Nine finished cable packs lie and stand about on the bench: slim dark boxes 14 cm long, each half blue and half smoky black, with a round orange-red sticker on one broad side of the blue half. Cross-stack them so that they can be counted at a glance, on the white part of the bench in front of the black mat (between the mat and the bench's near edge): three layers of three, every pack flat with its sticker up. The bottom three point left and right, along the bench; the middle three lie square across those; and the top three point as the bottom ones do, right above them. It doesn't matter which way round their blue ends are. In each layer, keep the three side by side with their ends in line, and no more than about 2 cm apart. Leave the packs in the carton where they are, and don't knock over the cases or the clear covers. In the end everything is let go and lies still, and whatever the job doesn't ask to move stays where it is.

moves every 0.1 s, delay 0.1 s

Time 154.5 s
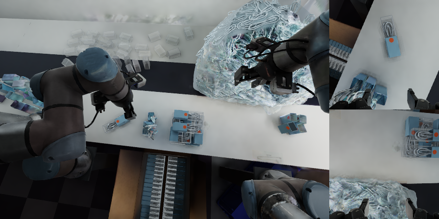C571 R567628316487598513401486510062 L453648298500600500470500595062

L431572488500488500500
L434566487500488500500
L438561487500489500500
L449549489500491500500
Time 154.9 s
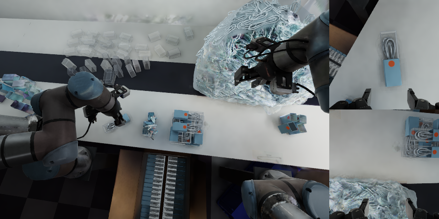C571 R567628316487598513401486510062 L433669295500600500459500591062

L464534492500494500500
L478520495500497500500
L488511497
L494505499
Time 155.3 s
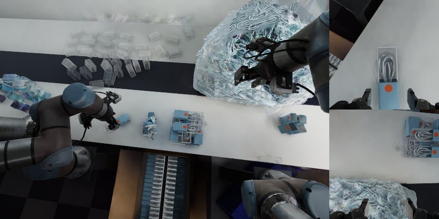C571 R567628316487598513401486510062 L426676293500600500455500589062

L497503499
L499502500
hold
hold
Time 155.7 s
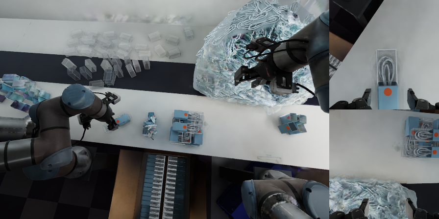C571 R567628316487598513401486510062 L424677293500600500455500589062

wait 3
L502505500500498500500
L503511500500496500500
L504514500500495500500
L503518500500496500500
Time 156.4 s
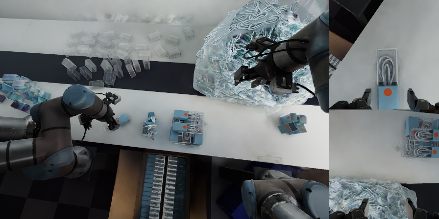C571 R567628316487598513401486510062 L425678293500600500453500588062

L502521500
L502522500
L501522500
L501519500
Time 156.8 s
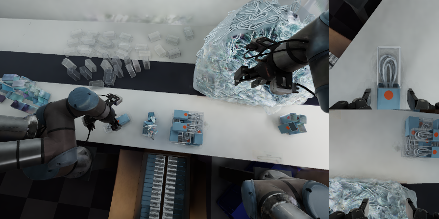C571 R567628316487598513401486510062 L425683293500600500451500587062

L500517499
L500511499
L500507499
L500503499500500500466
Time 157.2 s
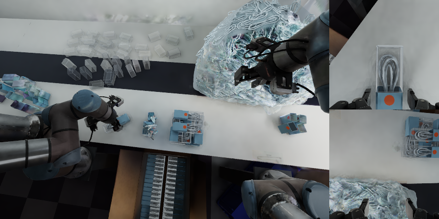C571 R567628316487598513401486510062 L425687293500600500451500587062

L500501500500500500466
L500500500500500500466
L500499500
L500499500500500500481
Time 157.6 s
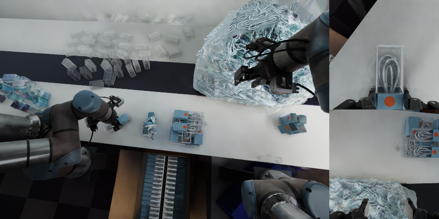C571 R567628316487598513401486510062 L425688293500600500451500587045

L500498500500500500486
L500498500500500500486
L501498500500500500486
L501492500
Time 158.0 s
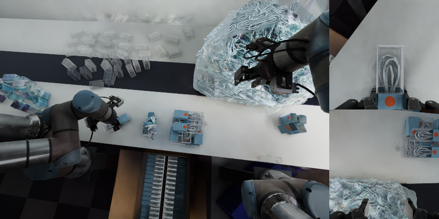C571 R567628316487598513401486510062 L425687293500600500451500587042

L501485500
L501469500
L501454500
L501437500
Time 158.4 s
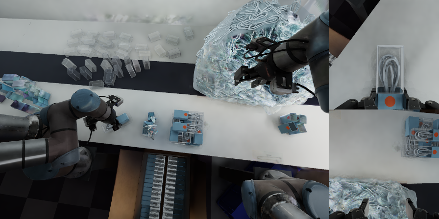C571 R567628316487598513401486510062 L425683293500600500451500587042

L500424500
L509425501500502500490
L518429501500503500490
L537435501500507500490
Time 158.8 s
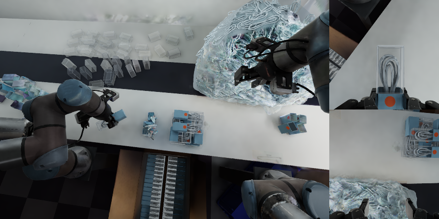C571 R567628316487598513401486510062 L426668293500600500451500587042

L554440500500510500490
L567443499500513500490
L574445497500514500490
L558459497500511500490
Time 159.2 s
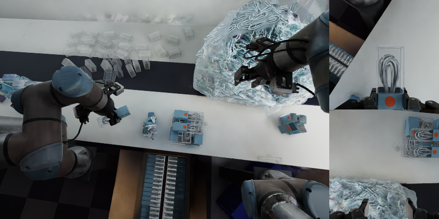C571 R567628316487598513401486510062 L438653294500600500457500591042

L560459495500511500490
L562458493500512500490
L563458491500512500490
L563458490500512500490
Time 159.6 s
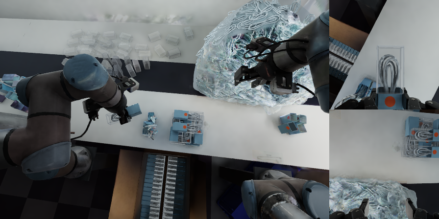C571 R567628316487598513401486510062 L453642292500600500467500594042

L552465491500510500490
L542471492500508500490
L528481494500505500490
L517488496500503500490
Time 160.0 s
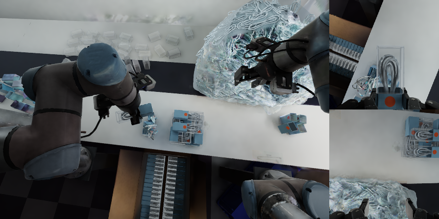C571 R567628316487598513401486510062 L467633290500600500476500597042

L509494498
L505497499
L503499500
hold
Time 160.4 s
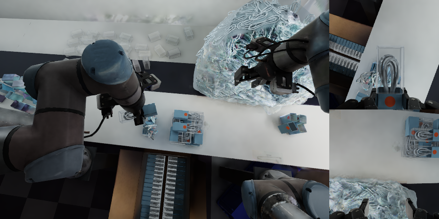C571 R567628316487598513401486510062 L469631290500600500477500597042

hold
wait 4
L511504497500502500490
L541516489500508500490
L580535474500515500490
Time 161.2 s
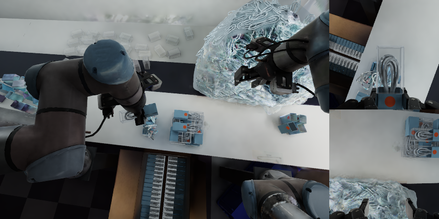C571 R567628316487598513401486510062 L470632289500600500477500597042

L616558457500523500490
L601552461500520500490
L610567449500523499490
L579551460500516499490
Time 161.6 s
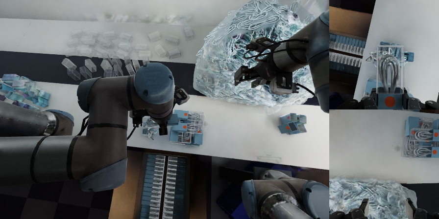C571 R567628316487598513401486510062 L495643281500600500494500600042

L579559454500517499490
L565552459500514500490
L548540469500511500490
L531527479500507500490
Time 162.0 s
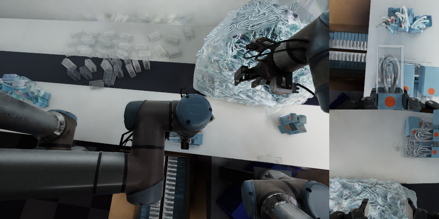C571 R567628316487598513401486510062 L511655272500600500506500600042

L517515488500504500490
L508507494
L504503497
L502501499
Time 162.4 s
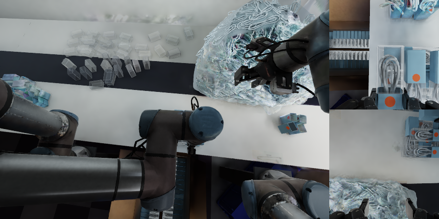C571 R567628316487598513401486510062 L517660268500600500511500599042

L501501499
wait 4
L499506500
L499512500
L499515500
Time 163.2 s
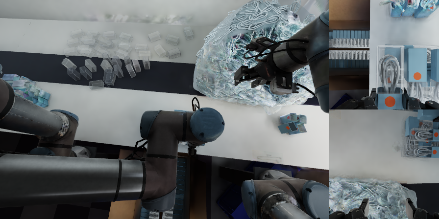C571 R567628316487598513401486510062 L517661268500600500511500599042

L499520501
L500522502
L500523502
L500524503
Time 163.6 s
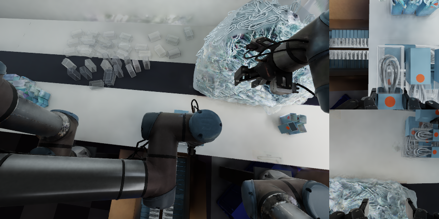C571 R567628316487598513401486510062 L517665268500600500511500599042

L499520503
L499517503
L499514503
L499510503
